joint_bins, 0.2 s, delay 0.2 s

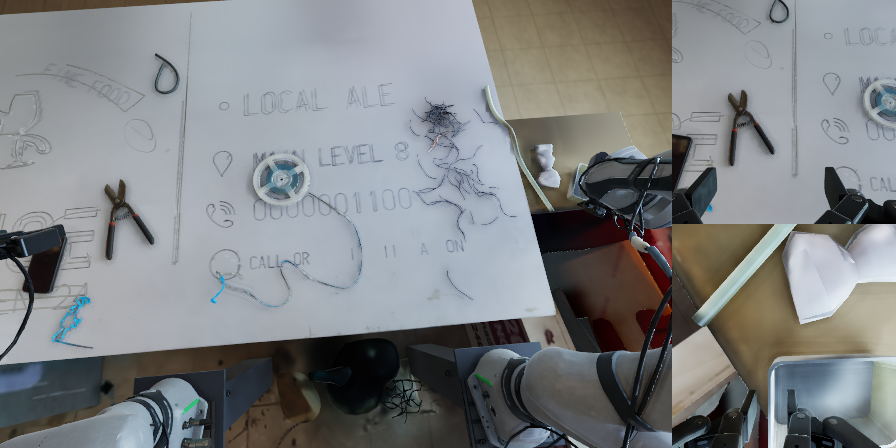R joints -38 29 0 -128 4 165 -104, 459 -774 18, 13 -8 -99, 87 -46 15, 29. L joints 7 -64 4 -162 -1 128 10, 354 479 405, 52 1 -86, 1 -100 0, 89. Camera 169 -7 930, 29 -2 -96, -8 -100 0

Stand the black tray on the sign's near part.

128 128 128 128 128 128 128 1 128 128 128 128 128 128 128 255
